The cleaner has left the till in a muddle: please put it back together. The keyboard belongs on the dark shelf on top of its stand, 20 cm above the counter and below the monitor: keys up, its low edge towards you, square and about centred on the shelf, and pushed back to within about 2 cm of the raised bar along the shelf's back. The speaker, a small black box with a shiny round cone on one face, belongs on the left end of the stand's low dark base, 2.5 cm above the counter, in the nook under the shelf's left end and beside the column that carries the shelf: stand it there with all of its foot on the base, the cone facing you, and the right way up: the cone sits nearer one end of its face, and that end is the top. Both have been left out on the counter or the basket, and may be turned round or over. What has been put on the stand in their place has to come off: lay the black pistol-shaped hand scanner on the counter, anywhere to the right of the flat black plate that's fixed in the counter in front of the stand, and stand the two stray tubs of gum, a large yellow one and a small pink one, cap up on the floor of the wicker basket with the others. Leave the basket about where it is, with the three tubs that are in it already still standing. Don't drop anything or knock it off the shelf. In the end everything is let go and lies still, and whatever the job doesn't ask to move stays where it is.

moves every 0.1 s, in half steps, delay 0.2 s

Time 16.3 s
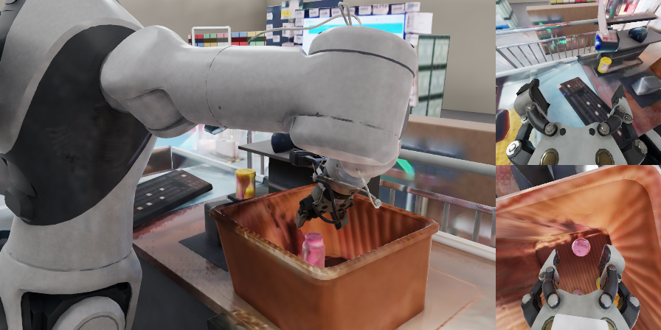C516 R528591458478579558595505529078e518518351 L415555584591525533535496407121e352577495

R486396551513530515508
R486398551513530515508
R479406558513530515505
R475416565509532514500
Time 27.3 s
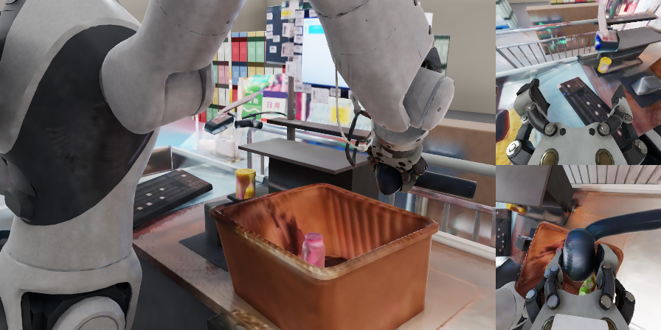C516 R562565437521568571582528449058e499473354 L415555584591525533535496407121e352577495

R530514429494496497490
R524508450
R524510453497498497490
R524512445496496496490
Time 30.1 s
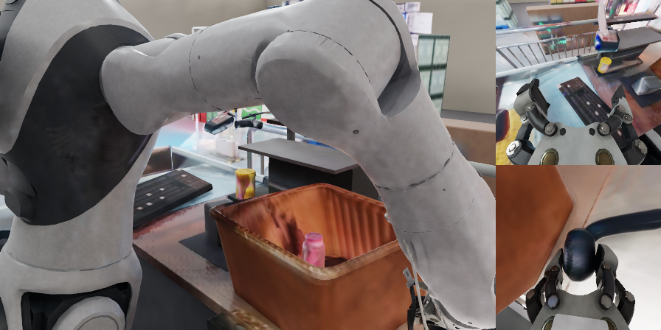C516 R571618400518573566590515459058e512508346 L415555584591525533535496407121e352577495

R504506499
R504506499
R504508499
R504508499
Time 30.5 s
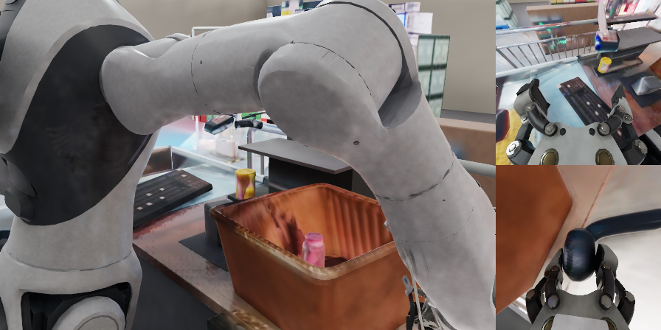C516 R571620400518573566590515459058e513511346 L415555584591525533535496407121e352577495

R504508499
R504504499
R504502499
R504500499
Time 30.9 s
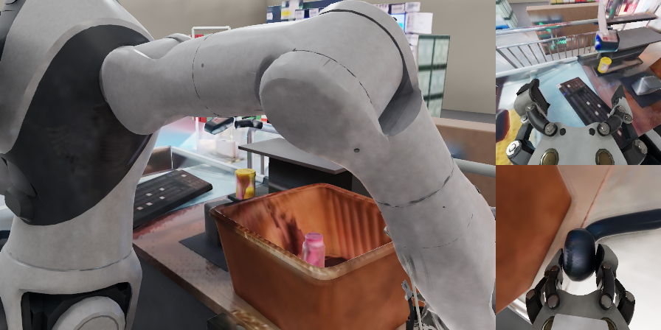C516 R571622400518573566590515459058e513512346 L415555584591525533535496407121e352577495

hold
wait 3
R501500499500500500531 L520502497499498504500
R501500499500500500531 L541506495494494509500
R501492499500500500526 L562506488494494511489e496498504
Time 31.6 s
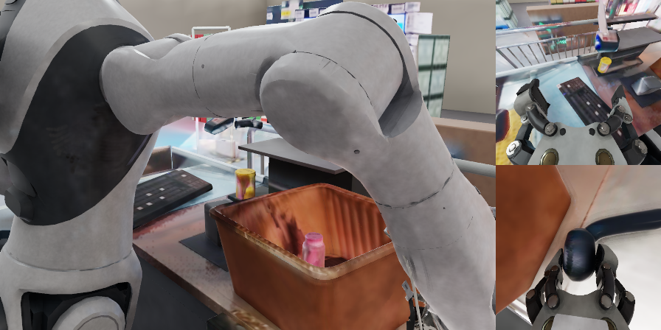C516 R571622399518573566590515459061e513512346 L416556585590526534537496407121e352577495

R499482499500500500507 L573506485493494513489e492494509
R500476500 L575512481493494516493
R501482499 L549506487497498509500
R501464499 L547512484499500504500
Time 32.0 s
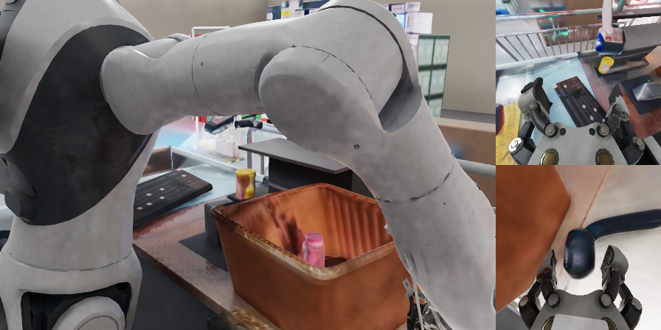C516 R571620399518573566590515459087e513510346 L427558583585535538543494410111e353577496

R500442497 L554528485497494506500e510506493
R504434496 L563528478497496503500e513506490
R507432499499494496500 L552542473500500500492
R510428504500490494500 L544554473501500496492
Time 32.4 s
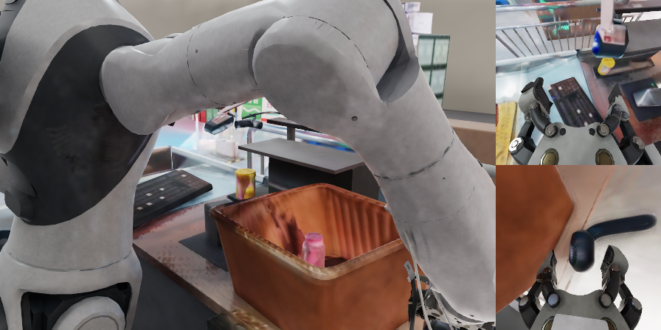C516 R571611398518573566590515459087e511503346 L439562580582540541546495412110e356579495

R514424506499490493500 L539562471500500494495
R510452504499494496500 L524542481
R513452507499492493507 L522542480500502497500
R514440511499486493507 L528552480504502493500
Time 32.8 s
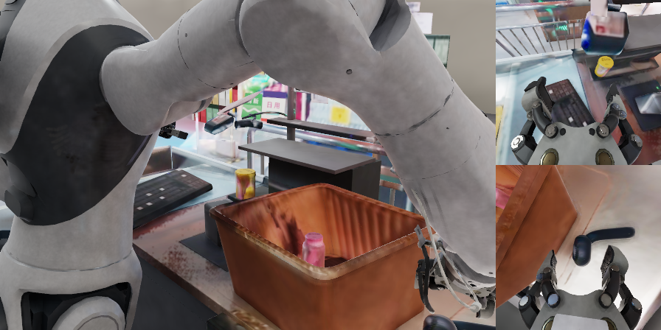C516 R572600399516573566592512464087e508496346 L446571577583537542546495412103e359581488

R521422515498482490500 L535568473501502493500
R518446510497490492500 L522548480
R513454513499490493500e497476509 L530542481500502494500
R504450521499486493500e497474511 L539548483504504493500
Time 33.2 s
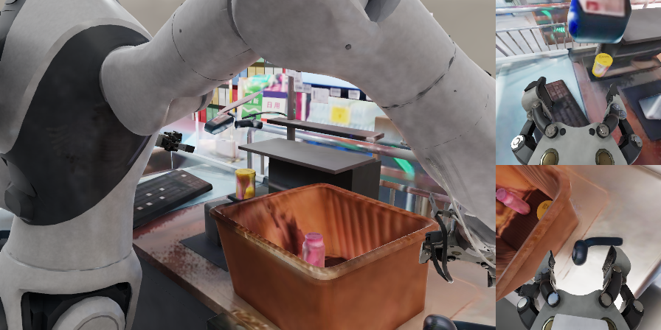C516 R576588401513574566596507473094e506492346 L452581573585533542545496411103e362581480

R507442524497486492500 L545564474503506494500
R504462516497490494500 L530542481
R495472523499492496500 L534538483500504497500
R482474533497492497500 L545542485503504494500
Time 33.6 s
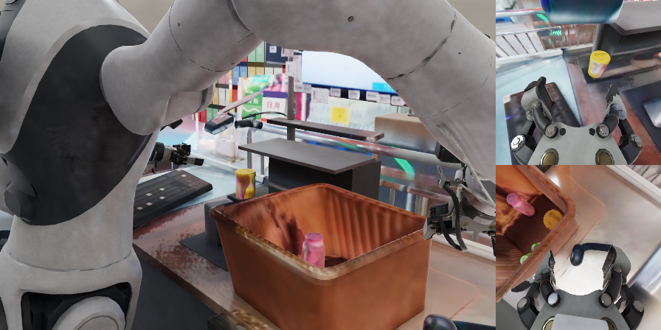C516 R577579405511574566598502481094e505488347 L459590569587528540543497410103e365581477

R481468543499490496500 L556550483503506494500
R488478527500492497500 L539532488501504496500
R479488533 L539530488501506496500
R465494547499496499500e494472514 L549538490504506496500
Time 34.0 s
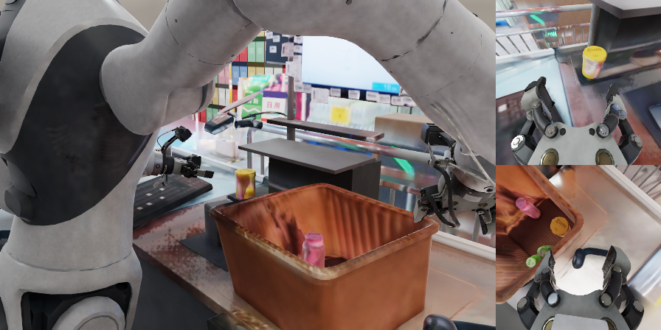C516 R574574411509575566599500487094e504484348 L467598567589524538540498408103e368582477

R455492557499494499500e496472516 L558548484504508496500
R469496537 L539530488503506497500
R468498538499496501500 L525520494
R459500550 L524516498503502497500
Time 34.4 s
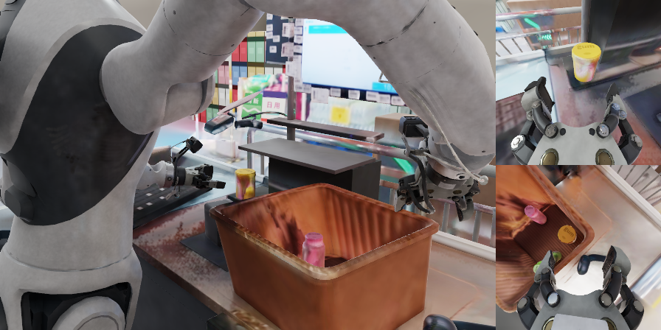C516 R568573419508575565599499489094e503481350 L476605564591521535536499407103e370583480

R451500561500494500500 L528518494503504497500
R465500541 L518514496
R465500541 L507504499
R459500550499498501500
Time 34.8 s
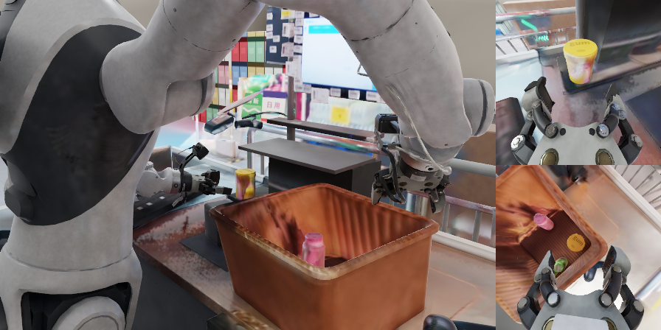C516 R560574429507576565600499491094e503479351 L481609563592519534534500406103e372583482

R448500561499494501500
R465500541
R462502541
R458502551500496500500
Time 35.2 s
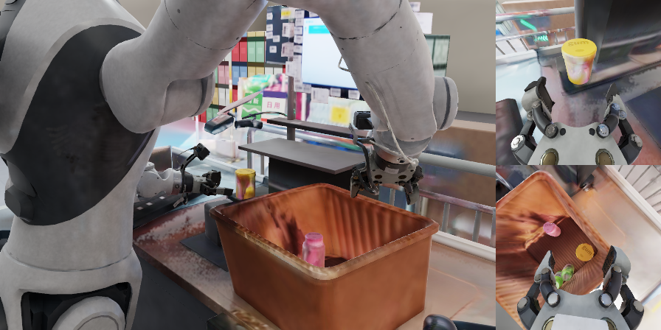C516 R553574439506576564600498493094e504479353 L481609563592519534534500406103e373583482

R448502561499492501500
R464500543
R461500543
R458502551500498500500
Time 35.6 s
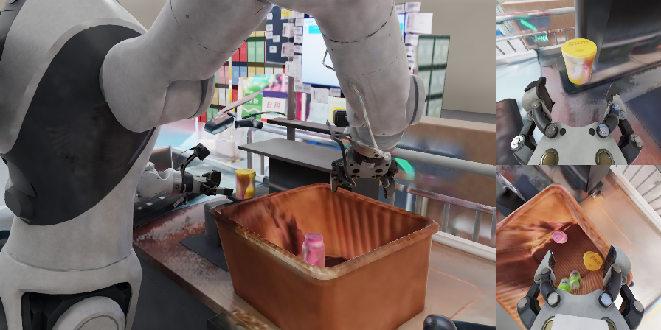C516 R547574447505577564600498495094e506480354 L481609563592519534534500406103e373583482

R445502561501494501500e528534503
R461502543e521530498
R461500546501496501500
R458502551499496501500
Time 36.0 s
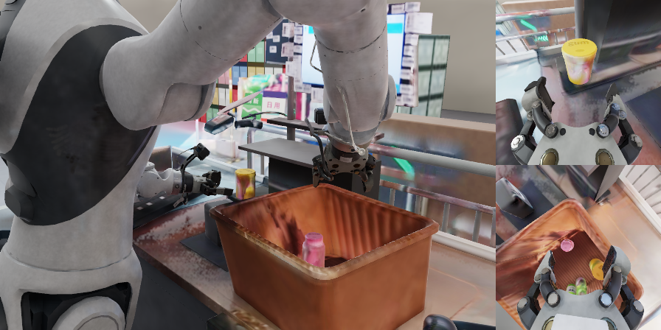C516 R539574457504577563600497496094e510483355 L481609563592519534534500406103e373583482

R445502561500494503500
R462504541
R459504539500496503500
R457504550499496501500
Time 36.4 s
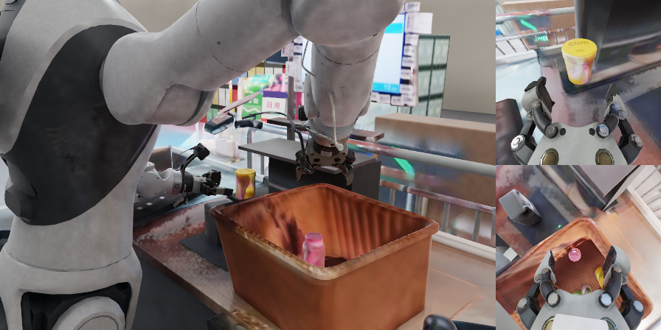C516 R532574466503577563600497498094e516488359 L481609563592519534534500406103e373583482

R445506558497494500500
R461506537497494500500e524496544
R461506537499494501500e520496545
R457504550499496501500
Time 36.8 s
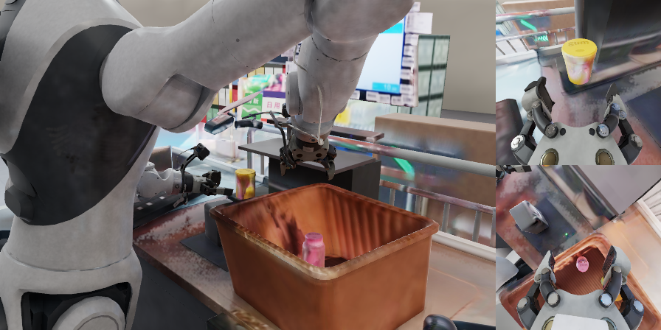C516 R524575477501578562600497501094e522486369 L481609563592519534534500406103e373583482

R448506558497494500500
R464506540499494499500
R462504539497492500500
R458502548497494500500
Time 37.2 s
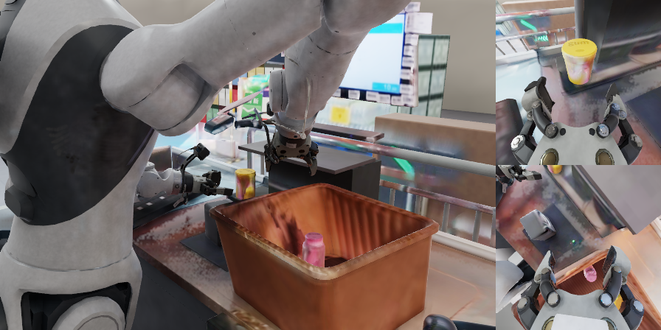C516 R516575486500578562600498503094e525483381 L481609563592519534534500406103e373583482

R451500558499492499500
R462502539e509502548
R462502539499494501500e507504547
R455500548499494501500
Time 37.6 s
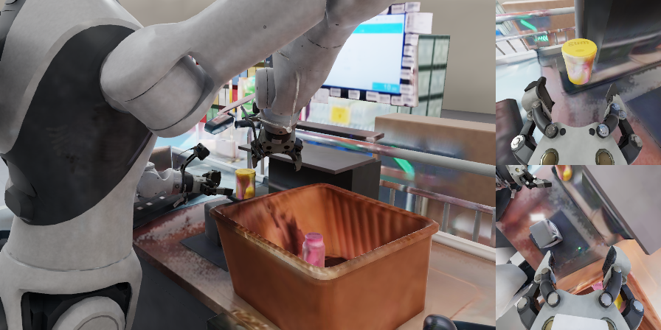C516 R509575495498579561600497506094e526482393 L481609563592519534534500406103e373583482

R448498558500492500500
R462500539500492500500
R462500539497492500500
R455498548497492500500
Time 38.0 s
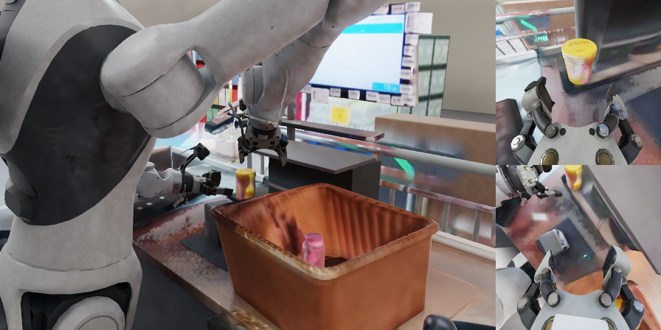C516 R501575505495579561599498510094e526482404 L481609563592519534534500406103e373583482

R447496557499490501500
R461500537499494501500
R465498533499494501500
R465498536497494500500
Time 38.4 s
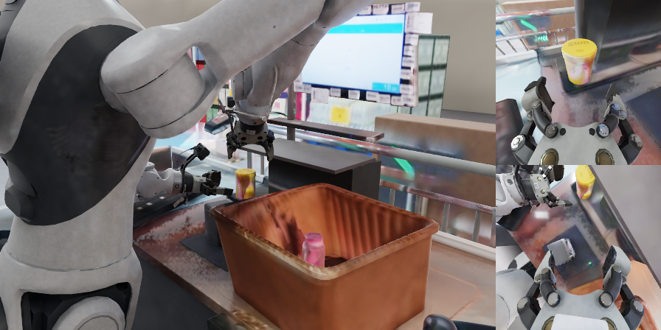C516 R493574514492580560599499515094e524481414 L481609563592519534534500406103e373583482

R465498536500494500500
R469500529500494500500e496512530
R478500523e497512523
R482498519499496501500
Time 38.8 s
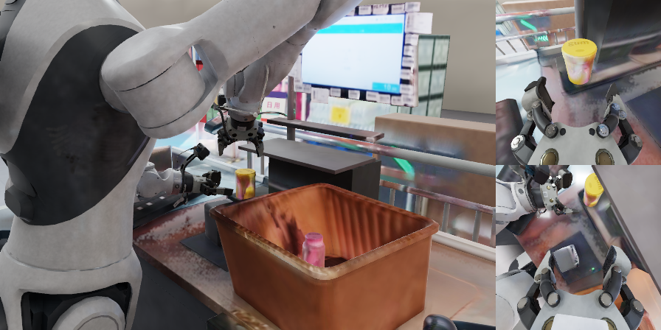C516 R487573520490580559598499518094e523482421 L481609563592519534534500406103e373583482

R483500514
R486500511
R487500510
R489500509500498500500
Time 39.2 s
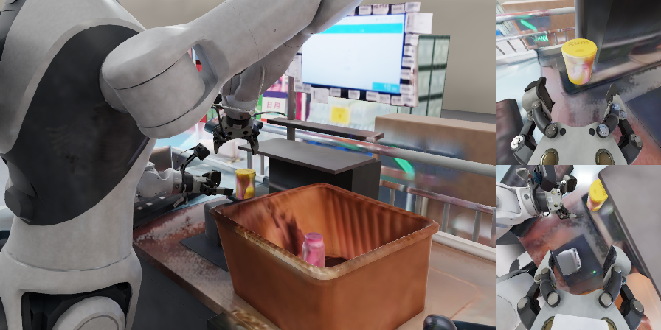C516 R485573523489581558598500520094e522483424 L481609563592519534534500406103e373583482

R489500509
R489500509
R490500507
R493502504
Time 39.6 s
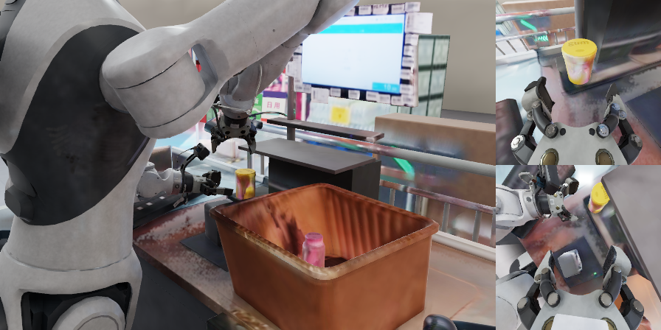C516 R483573525488581558598499520094e521483426 L481609563592519534534500406103e373583482

R496502501
hold
hold
hold
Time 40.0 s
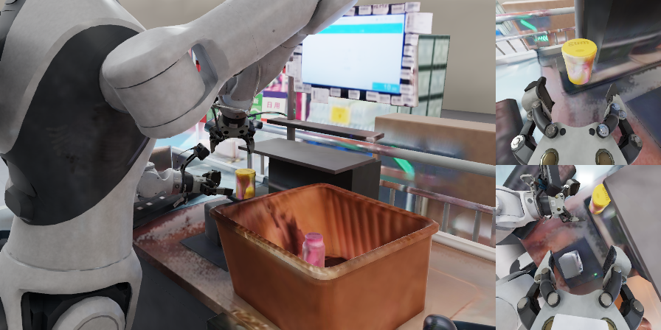C516 R483573525488581558598499520094e521483427 L481609563592519534534500406103e373583482

L510502504
L521504507
L537506511
L545506514
L540504511
L534502508
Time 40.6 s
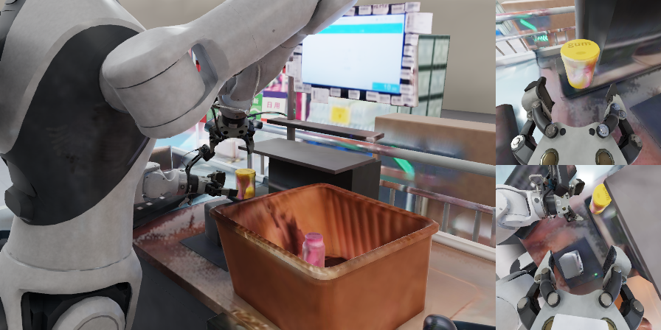C516 R482573525488581558598500521094e521483427 L487610566592520534535500406103e377584486

L527504507
L526502505
L520502505
L517502503
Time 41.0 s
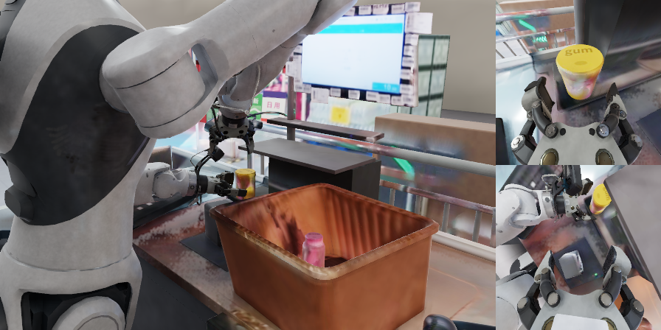C516 R482573525488581558598500521094e521483427 L492611567592519534535500406103e381584489

L513500501
L513500501
L514502503
L516502501
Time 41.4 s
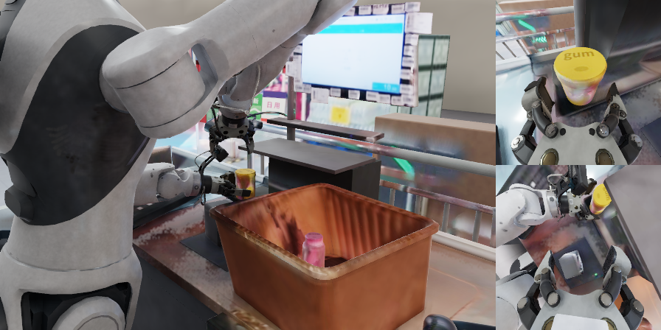C516 R482573525488581558598500521094e521483427 L494612568592519534534500406103e383584490

L510500498499500499460
L504498499499502499460
L501500499499500499460
L501500501500500500460
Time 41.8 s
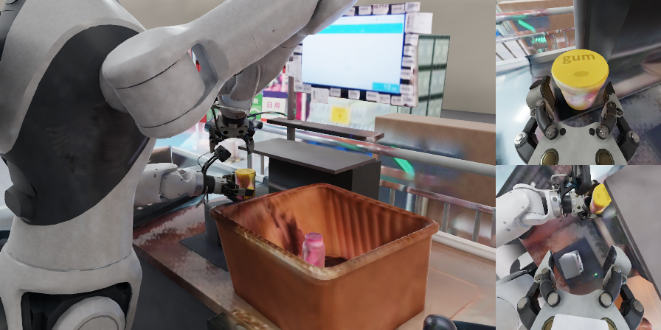C516 R482573525488581558598500521094e521483427 L496612569592519533534500406072e385584492

L500500500500500500460
L501500499500500500460
L501500499500500500460
hold
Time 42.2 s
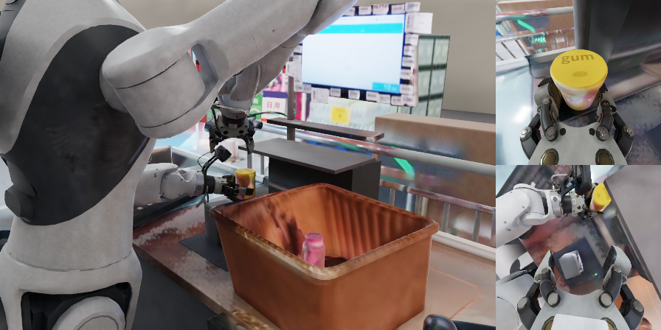C516 R482573525488581558598500521094e521483427 L496612569592519534534500406067e384584491

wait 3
L491490492
L483482483500502500490
L470476462504516496490
L460474449506528494490
L453468448504532499490
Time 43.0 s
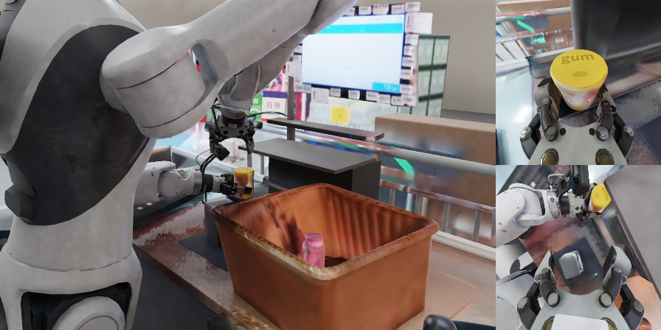C516 R482573525488581558598500521094e521483427 L494609564594518529529501404067e381584490

L453458448503534500490
L453438451496532504490
L453424451489528509490e437486527
L473438448494518503490e438486523
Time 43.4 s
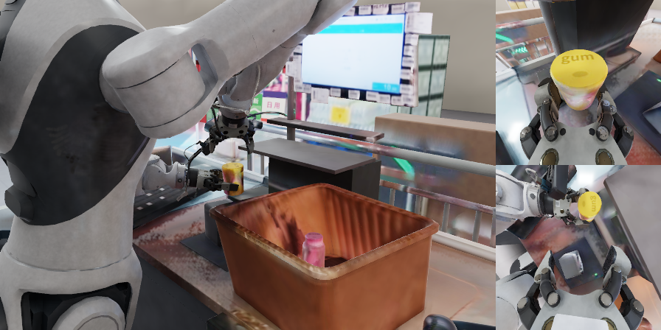C516 R482573525488581558598500521094e521483427 L485601552598519505505499400067e370583492

L488476444503512503490
L498496442500508503490
L500492463e466488512
L503496472501502499490e465488519
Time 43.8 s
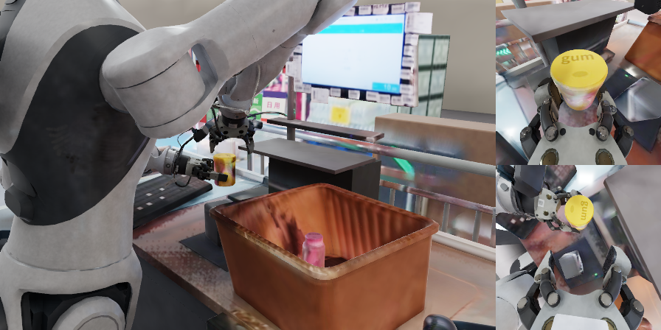C516 R482573525488581558598500521094e521483427 L482593543598521495496497400067e361581494

L501506470
L504506473501502499490
L503502480
L503500483501500496490e485494507
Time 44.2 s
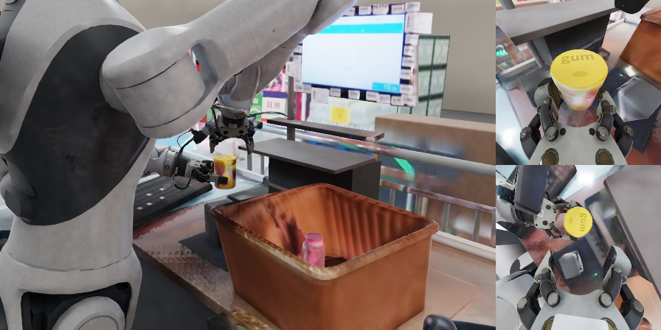C516 R482573525488581558598500521094e521483427 L482594538598521495495499400067e357579495

L504500484e483492511
L501504482
L501502484
L501500490
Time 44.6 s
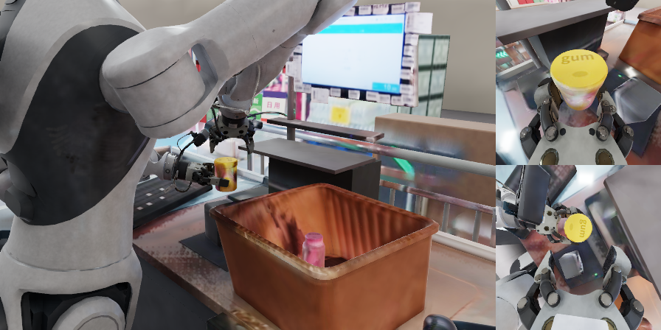C516 R482573525488581558598500521094e521483427 L483594535598520495495499400067e355579495

L501498493
L501496496
L500494497
L500494497
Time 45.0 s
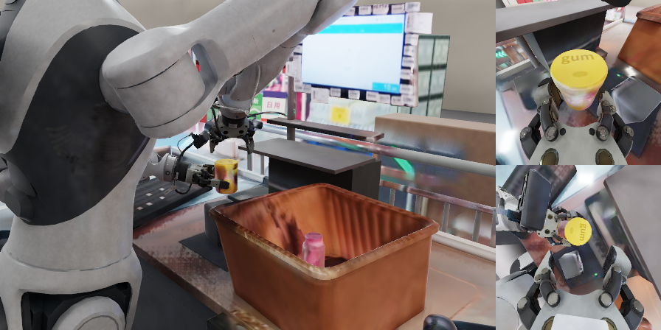C516 R482573525488581558598500521094e521483427 L483595534598520495495499400067e355579494

L499496499
hold
hold
hold
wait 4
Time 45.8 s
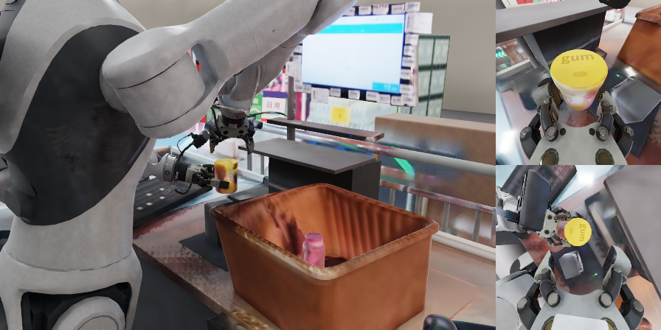C516 R482573525488581558598500521094e521483427 L483595533598519495495499400067e355579494

hold
R497510506
R496518513499498501500
R492534523
R493542527
R492538523
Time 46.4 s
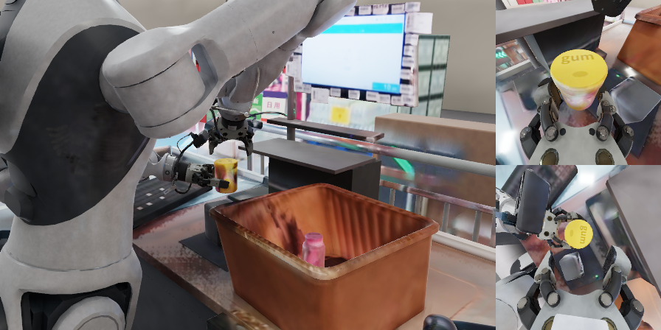C516 R482576528487581558598500521094e520485430 L483594533598519495495499400067e355579494

R496530518
R496526516
R497524511
R499520510
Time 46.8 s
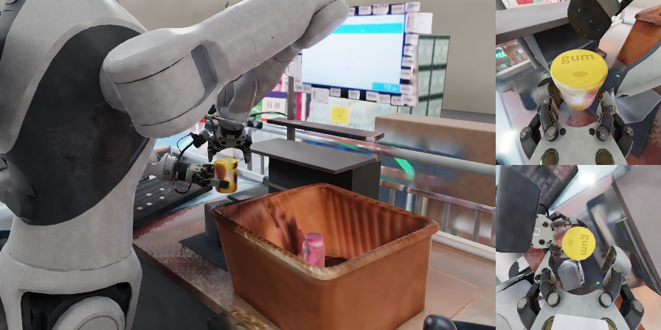C516 R480582532487581557598501521094e519489436 L483594533598519495495499400067e355579494

R500514508
R499510507
R500510506
R500510506
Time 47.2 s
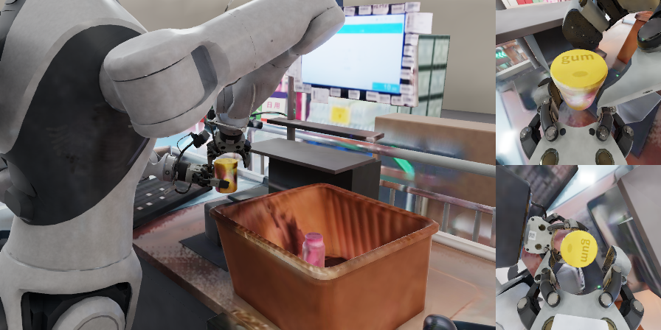C516 R480585534487581557598501521094e518491438 L483594533598519495495499400067e355579494

R500510506
R499510507
R499508504
R500504500500500500460
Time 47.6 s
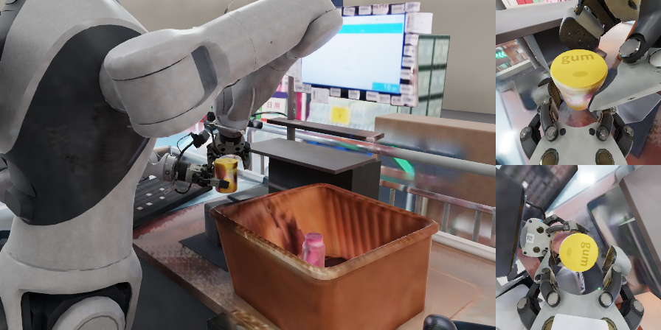C516 R479587535487581557598500521094e518493439 L483594533598519495495499400067e355579494

R501502499500500500460
R503502500500500500460
R503502500499500499460
R503502500499500499460
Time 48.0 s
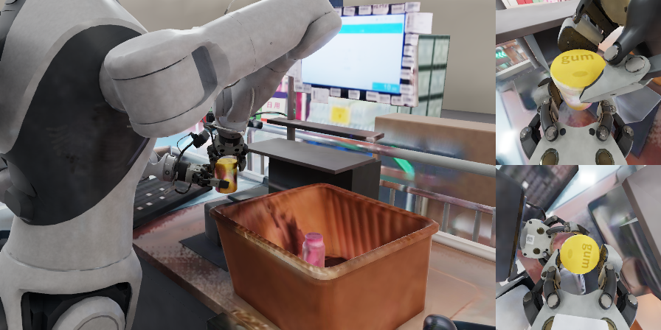C516 R479587535487581557598501521070e518493440 L483595533598519495495499400067e355579494

R504502499500500500460
R504502499
R504502499
R506502500
R506502500
R504502499
R504502499
R504502499
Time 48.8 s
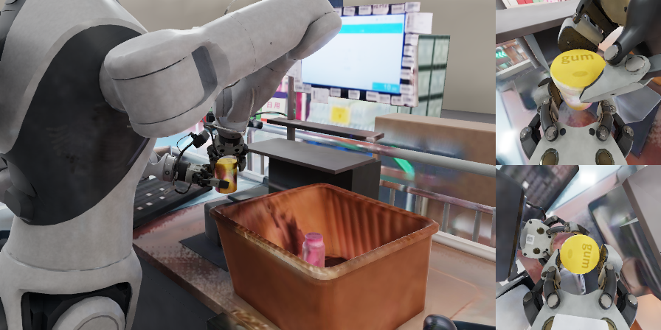C516 R479587535487581557598501522070e518493440 L483595533598519495495499400067e355579494

R504502499
R504502499
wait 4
L501500501501500499523
L500500500501500499523
L500500500501500501519
R496494504 L500506500500500503505
R496494504 L499506501
